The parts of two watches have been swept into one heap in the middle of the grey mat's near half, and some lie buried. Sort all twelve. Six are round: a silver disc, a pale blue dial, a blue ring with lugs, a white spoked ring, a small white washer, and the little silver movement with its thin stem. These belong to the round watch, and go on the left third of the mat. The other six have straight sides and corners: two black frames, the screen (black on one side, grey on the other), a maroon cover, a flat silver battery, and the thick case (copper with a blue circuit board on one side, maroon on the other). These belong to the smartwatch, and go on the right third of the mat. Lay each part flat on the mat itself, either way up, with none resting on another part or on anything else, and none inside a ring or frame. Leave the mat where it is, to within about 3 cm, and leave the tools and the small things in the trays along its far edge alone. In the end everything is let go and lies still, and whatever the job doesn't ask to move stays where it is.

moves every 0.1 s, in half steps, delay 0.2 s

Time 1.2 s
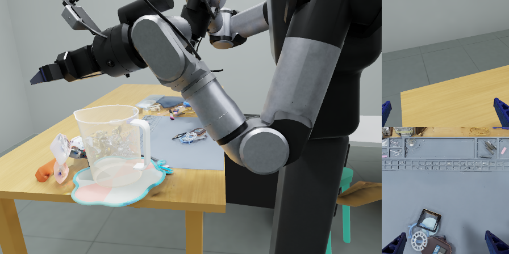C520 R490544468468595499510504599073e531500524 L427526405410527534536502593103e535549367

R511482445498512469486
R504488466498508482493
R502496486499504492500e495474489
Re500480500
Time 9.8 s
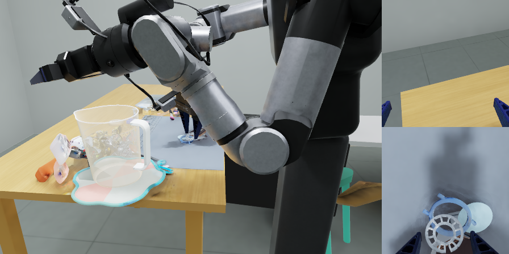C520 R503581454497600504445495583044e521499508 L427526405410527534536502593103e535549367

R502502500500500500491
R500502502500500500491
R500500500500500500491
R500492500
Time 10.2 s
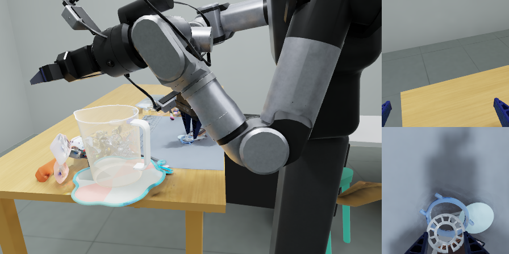C520 R503581453497600505445494583036e520498508 L427526405410527534536502593103e535549367

R500484500
R498464500
R498448500
R494450501494500499490
R493462505489500494490
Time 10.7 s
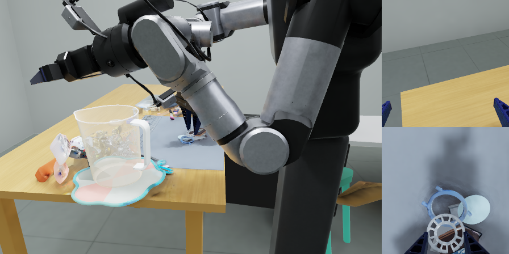C520 R503576454498600505445495583036e520496508 L427526405410527534536502593103e535549367

R496480503493500495490
R496494499
hold
hold
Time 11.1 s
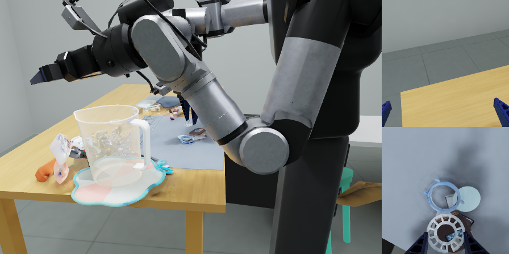C520 R502570454500600500445500583036e521493511 L427526405410527534536502593103e535549367

hold
R485500490
R470502482
R442504468
R421506457
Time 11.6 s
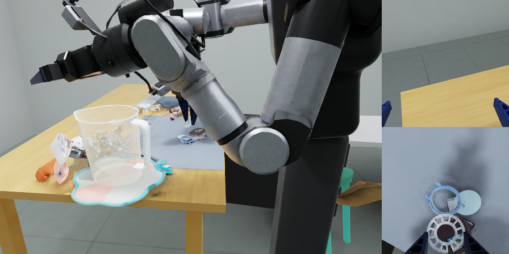C520 R501570453501600500444500583036e520493508 L427526405410527534536502593103e535549367

R409508454
R409508454
R426528464
R441546474
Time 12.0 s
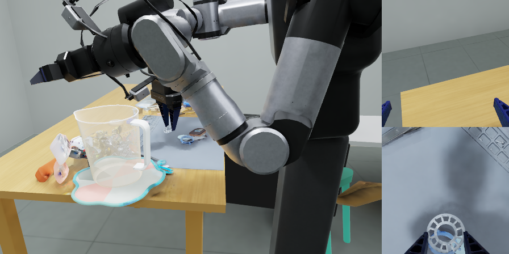C520 R487572445501600500443501582036e516493497 L427526405410527534536502593103e535549367

R469550492
R490544503
R499532506
R502522502
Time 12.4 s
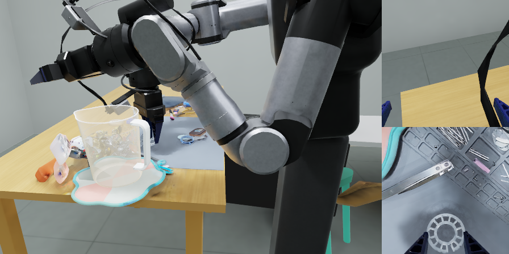C520 R475580439500600500444501583036e515497482 L427526405410527534536502593103e535549367

R500510502500500502514
R500508502500500502510
R499504504502500500505
R497502504
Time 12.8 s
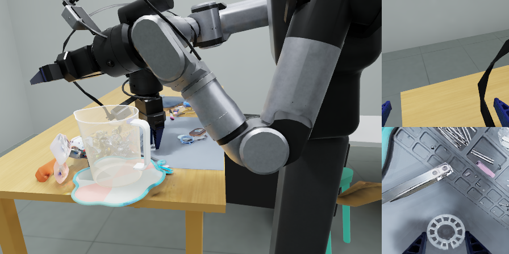C520 R475583439500600500445500583039e516499482 L427526405410527534536502593103e535549367

hold
hold
hold
R500484502
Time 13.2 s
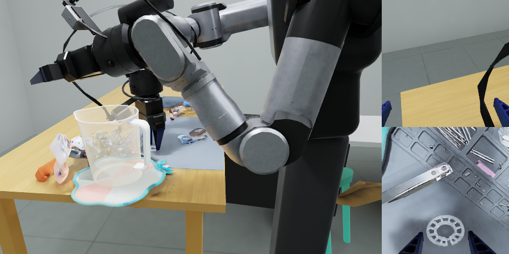C520 R475584439500600500445500583046e516499482 L427526405410527534536502593103e535549367

R500468500
R513450508498496500500
R526442516496492499500
R554464535496480497500
R579488547497470496500
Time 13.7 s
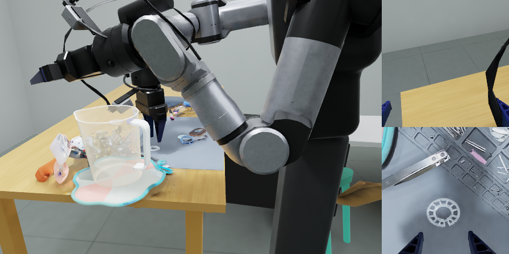C520 R477577441500600500443500582046e515496487 L427526405410527534536502593103e535549367

R594504555497468496500
R594504555497466496500
R588504554497468496500
R584504551497470496500
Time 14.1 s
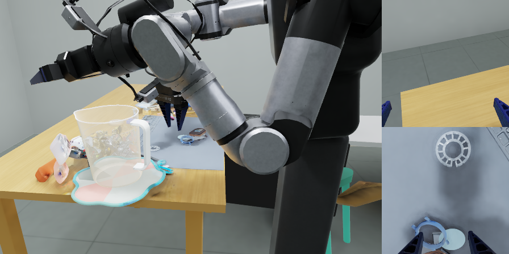C520 R492573451502600498428503569046e519494504 L427526405410527534536502593103e535549367

R562504536497478496500
R542502522498486498500
R519500509498494500500
R506502503
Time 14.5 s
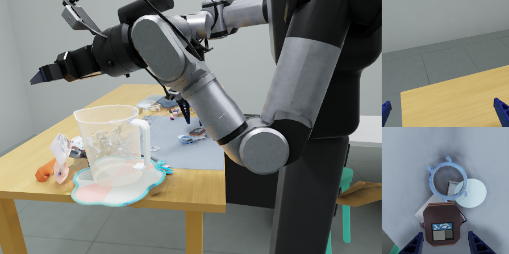C520 R507574461505600497417506555046e525494518 L427526405410527534536502593103e535549367

hold
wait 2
R500520500
R500538500
R504536501
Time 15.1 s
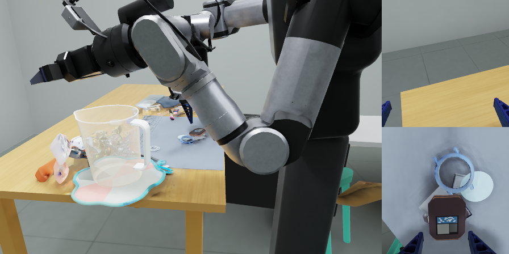C520 R508574461505600496416506553046e526494519 L427526405410527534536502593103e535549367

R502524498
R500512498
R502508498
R500504500500502500485
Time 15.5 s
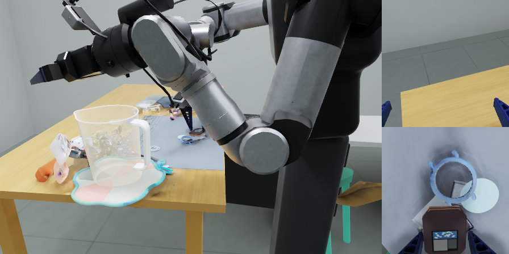C520 R508580462505600496416506553046e526497519 L427526405410527534536502593103e535549367

R502504500500502498485
R500502500500500500491
R500502498500500500491
R502502498500500500491
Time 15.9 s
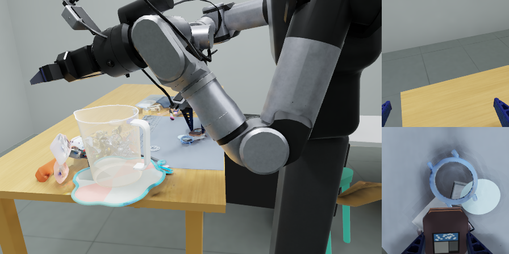C520 R508581462505600496416506554040e526497519 L427526405410527534536502593103e535549367

hold
R502492500
R502484500
R496456516502500502490
R490432529503500506490
R487446539505500509490
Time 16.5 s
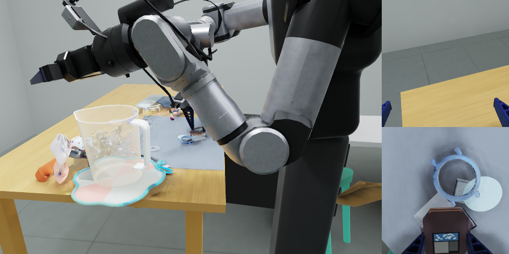C520 R509579462506600497416507554040e526496520 L427526405410527534536502593103e535549367

R490472543505500509490
R494488527503500506490
R497494508
hold
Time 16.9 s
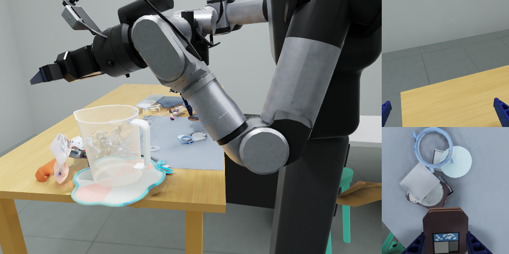C520 R507570470501600500416501554040e529490524 L427526405410527534536502593103e535549367

R496498499
R496498499
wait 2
R496500518
R494502533
R491508565500498500490
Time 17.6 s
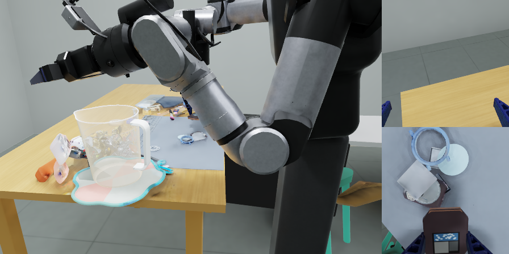C520 R507570471500600500416500554040e530490526 L427526405410527534536502593103e535549367

R489512587
R490534577500500498490
R493552556
R500554530
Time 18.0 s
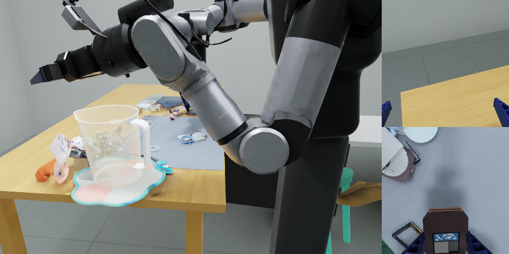C520 R504572484499600500415499552040e537488533 L427526405410527534536502593103e535549367

R502546512
R504532499
R506520501
R502508500500498500514
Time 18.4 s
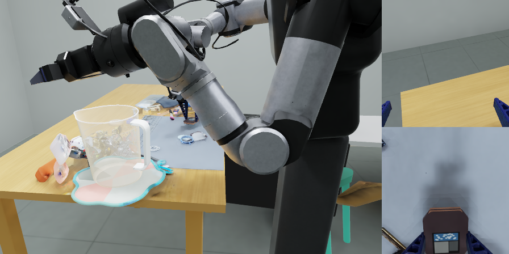C520 R503581490500600500415500553040e539492535 L427526405410527534536502593103e535549367

R502504498500498500510
R502504498500498500505
R502504498
R504502499
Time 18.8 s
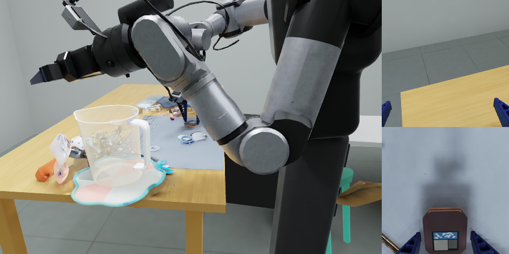C520 R503583490499600500415499552050e540493535 L427526405410527534536502593103e535549367

R504502499
hold
hold
hold
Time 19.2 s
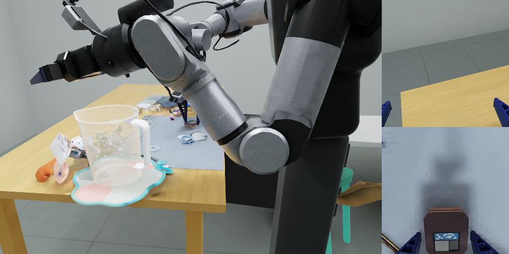C520 R503583490500600500415500552050e540493535 L427526405410527534536502593103e535549367

hold
R500482500
R500464498
R491458462501500504500
R488462424503500506500
R486478393503496506500
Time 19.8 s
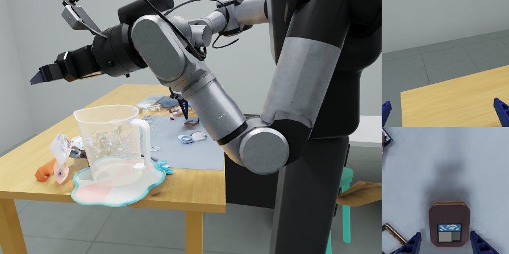C520 R504579489500600500415500552050e538492534 L427526405410527534536502593103e535549367

R483494385505496509500
R485500387505496509500
R486500393505496507500e448522404
R488500424503498506500e465514427
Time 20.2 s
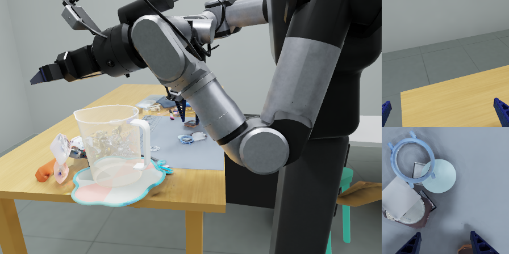C520 R502576467495600503414494551050e527494520 L427526405410527534536502593103e535549367

R492498451
R492498481
R497498496
R497498504
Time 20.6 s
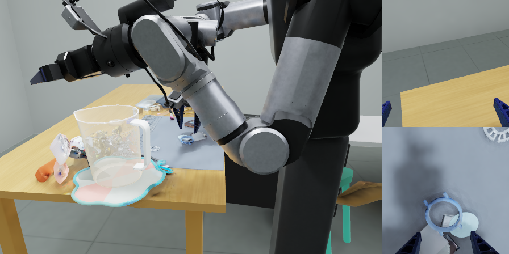C520 R500576452492600504413491549050e520496507 L427526405410527534536502593103e535549367

R498498502
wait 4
R498518502
R498536502
R504536499
R504526499
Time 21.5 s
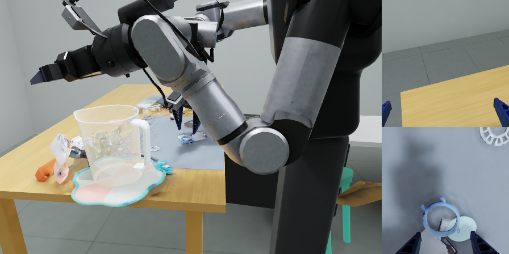C520 R499577452491599505414490550050e520496506 L427526405410527534536502593103e535549367

R502514498
R502508498
R500504498500498500482
R500504498500498500482
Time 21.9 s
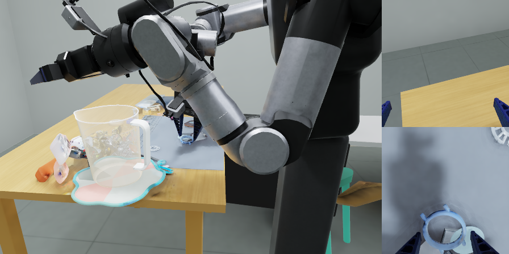C520 R500582452491600505414490550050e520499506 L427526405410527534536502593103e535549367

R500502498500500500490
R500502498500500500491
R500502498500500500491
hold
R500494498
R500486498
R506462497498500498490
R509440495
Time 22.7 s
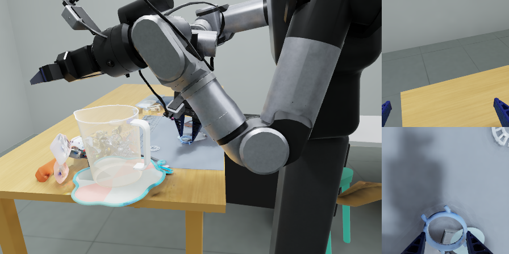C520 R500582452491599505414490549041e520499506 L427526405410527534536502593103e535549367

R514448488493500491490
R522466483490500485490
R511484493493500489490e499484506
R500494500e499486504
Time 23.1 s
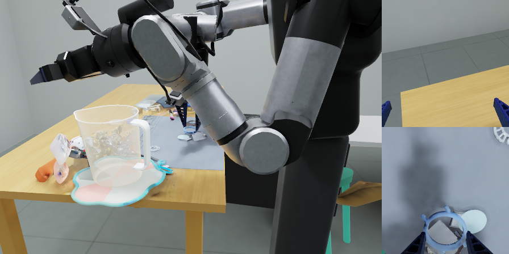C520 R503573450497600502413497549041e519495507 L427526405410527534536502593103e535549367

R496498503
hold
hold
hold
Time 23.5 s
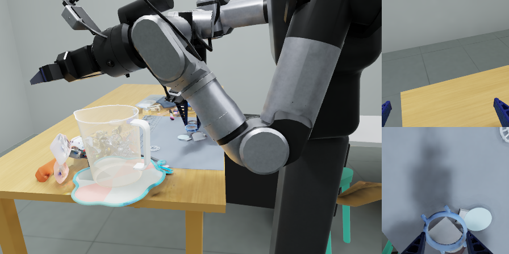C520 R504572450500600500413500549041e519493507 L427526405410527534536502593103e535549367

R499500492500510500490
R498500484500520500490
R498500466500536500490
R498500453500550500490
R498504451500554500490
R498508455500554500490
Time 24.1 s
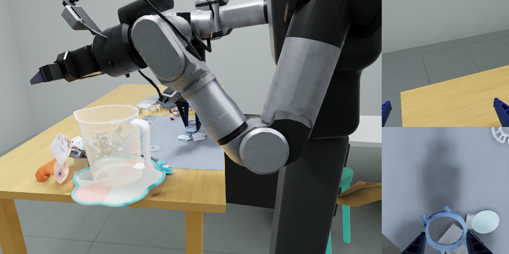C520 R504572445500600500426500567041e518494503 L427526405410527534536502593103e535549367

R497524463500538500490e494508467
R496538469500524502490e496514471
R498542486502512500490
R503542494
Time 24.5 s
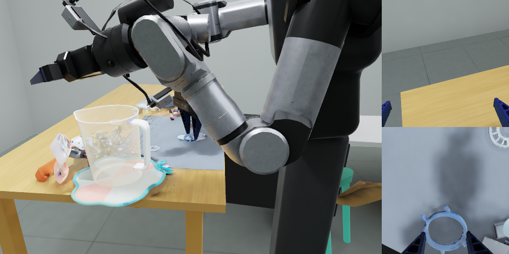C520 R503576436500600500452500588041e517497496 L427526405410527534536502593103e535549367

R502530500
R502518500
R500508498500500500514
R502506498500500500509
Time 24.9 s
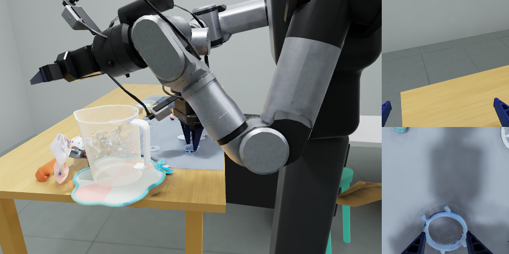C520 R503583435500600500455500589041e517500493 L427526405410527534536502593103e535549367

R502502498500500500505
R502502500
hold
hold
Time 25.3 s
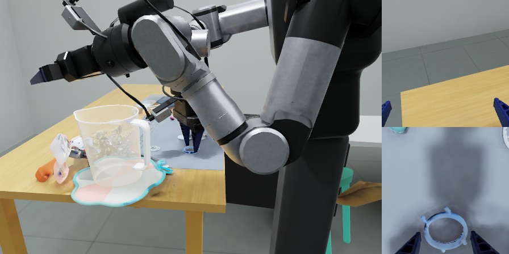C520 R503583435500600500455500589050e517500493 L427526405410527534536502593103e535549367

R500486500
R500472500
R492462517498514502500
R487462539500528502500
R482480562500540500500
R480494572498550500500
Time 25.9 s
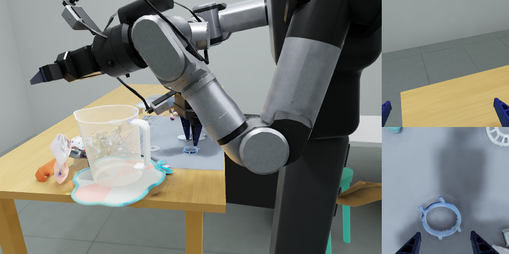C520 R502578438500600500461500592050e517498497 L427526405410527534536502593103e535549367

R482502578500552500495
R482502572500548500495
R487502551498536500500
R492500533498524500500
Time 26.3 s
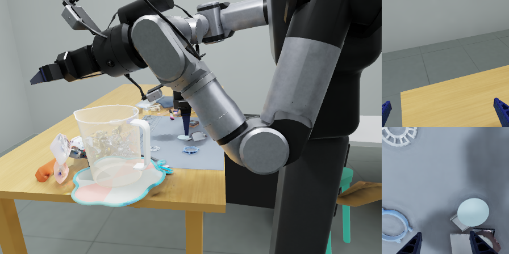C520 R498577453500600501496499600047e521497509 L427526405410527534536502593103e535549367

R498498512498510500500
hold
hold
hold
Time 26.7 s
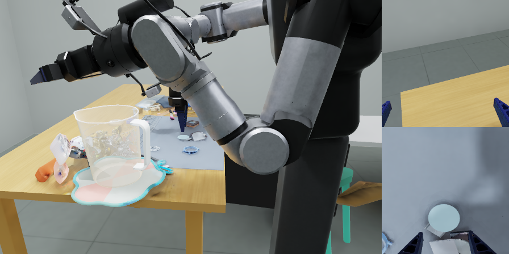C520 R497577459500600500511500599046e523497515 L427526405410527534536502593103e535549367

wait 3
R498518500500506500500
R498536500500510500500
R502536502502506498500
R502524502
R500514500
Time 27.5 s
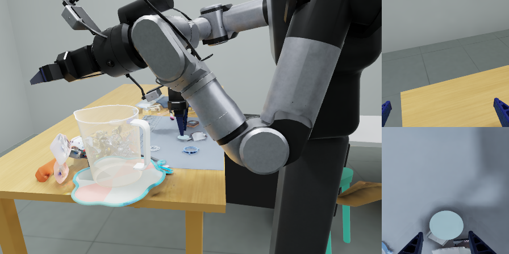C520 R497581459500600499515501599046e524499514 L427526405410527534536502593103e535549367

R500510500
R500506500500500500480
R500502502500500500480
R500502502500500500489
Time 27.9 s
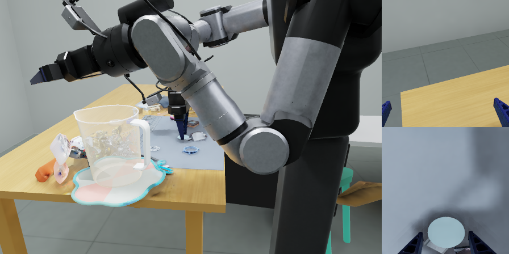C520 R497583459500600500515500599046e524500514 L427526405410527534536502593103e535549367

R500502502500500500491
R500502500500500500492
R500500500500500500492
R500494500
R500486500
R509456489
R517430478
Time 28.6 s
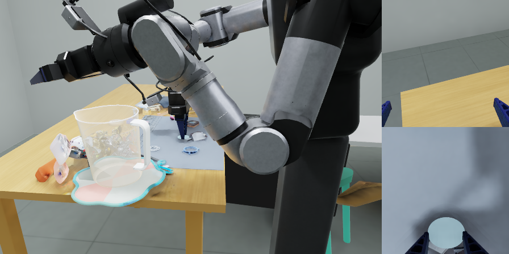C520 R497583459500600500515500599035e524500514 L427526405410527534536502593103e535549367

R523446467
R525472463
R519490476
R505494493
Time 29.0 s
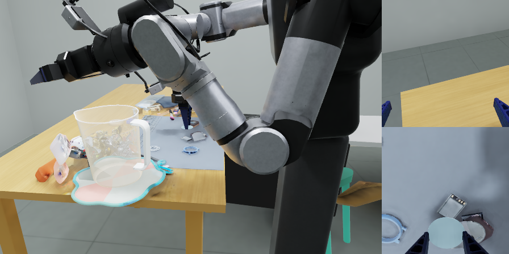C520 R501574454500600500516500599035e522496513 L427526405410527534536502593103e535549367

hold
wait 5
R512500485500494500490
R524500471500490500490
R548500444500482500490
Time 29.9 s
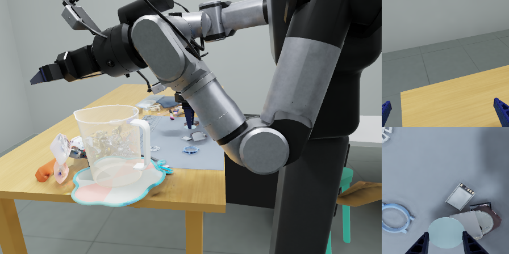C520 R503573452500600500515500599035e521496511 L427526405410527534536502593103e535549367

R564502426502476500490
R562524429500476500490
R547544446500480502490
R528550473500490500490
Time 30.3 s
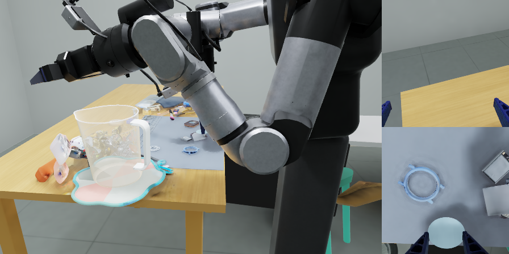C520 R513573440500600500502500600035e519498503 L427526405410527534536502593103e535549367

R513548492
R502534502
R504520499
R500510498500498500514
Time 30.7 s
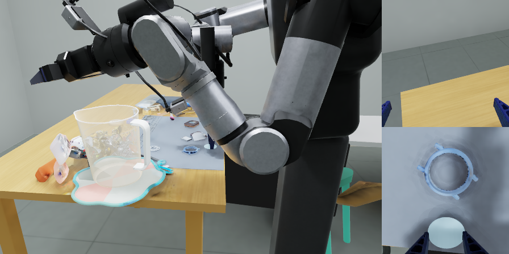C520 R517582435500600500496500600035e518502498 L427526405410527534536502593103e535549367

R502506498500498500510
R500504500500500500505
hold
hold
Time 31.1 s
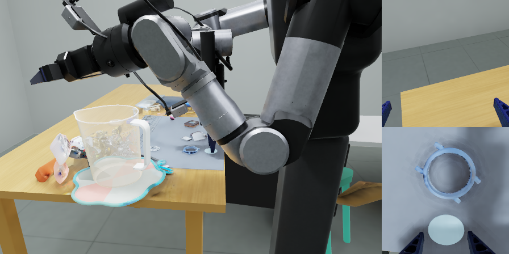C520 R517584435500600500495500600044e519503498 L427526405410527534536502593103e535549367

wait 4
R500482498
R500466500
R486458532510492501500
R473460569522484503500
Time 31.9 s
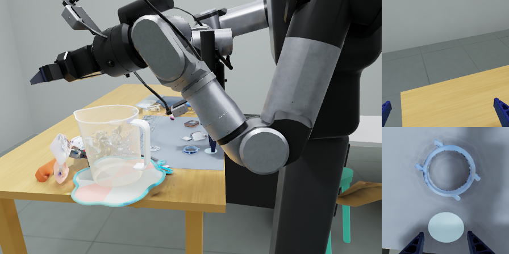C520 R518582435500600500495500600044e518502498 L427526405410527534536502593103e535549367

R462476588527478506500
R459494597529476506500
R469500579524484505500e496462512
R481500550514492504500e495462505
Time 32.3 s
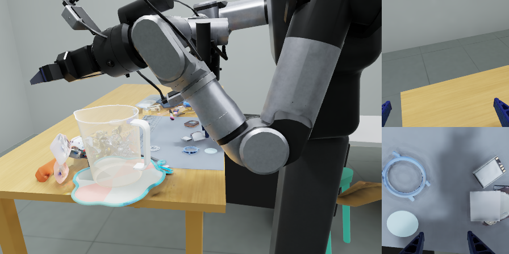C520 R513576446498599512484488598044e517496499 L427526405410527534536502593103e535549367

R491498523506494501500
R499498510
hold
hold
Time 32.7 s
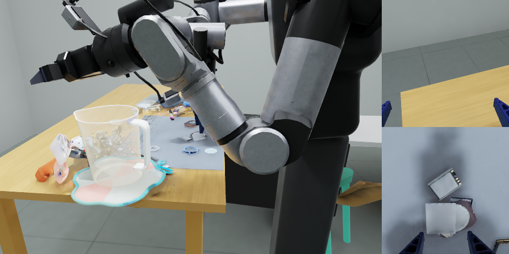C520 R509576458494597523476476594044e517491501 L427526405410527534536502593103e535549367

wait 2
R500516500
R500536500
R502534500
R502524500
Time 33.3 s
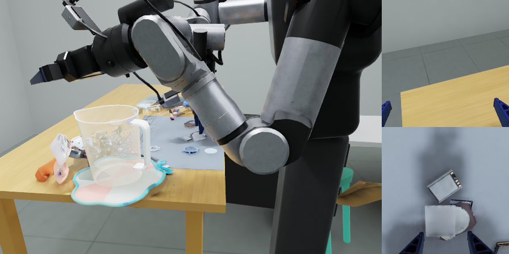C520 R509577458494597523476476594044e517491501 L427526405410527534536502593103e535549367

R500514498
R500508500e497492496
R498504500500502500479e497488496
R498502500500502500479
